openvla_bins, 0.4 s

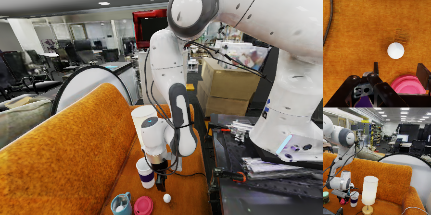R 12 366 616, 17 91 37, -13 40 -91, 60. Camera 718, -4 -89 -46

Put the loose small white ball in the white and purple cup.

133 144 132 126 131 127 174
